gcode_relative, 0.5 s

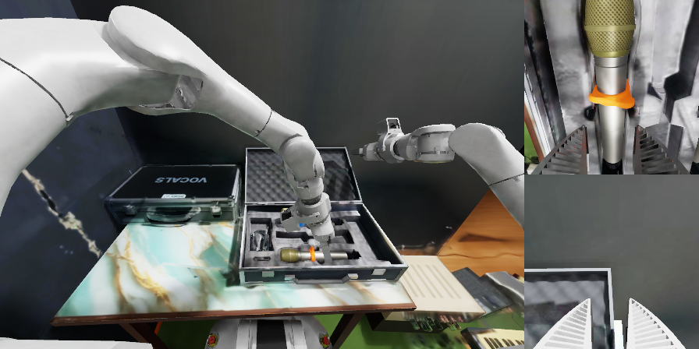R 577 -375 256, 86 1 -50, 1 -100 0, 42. L 248 -178 66, 0 -34 -94, 100 -1 0, 56. Base. Camera -114 26 597, 84 0 -55, 0 -100 0

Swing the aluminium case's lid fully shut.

T1 G91 G1 X5.1 Y-1.4 Z-7.5 A-0.2 B0.3 C-0.1 S41.4
T2 G91 G1 X-10.7 Y15.6 Z51.6 A-0.1 B0.6 C0.4 S56.3
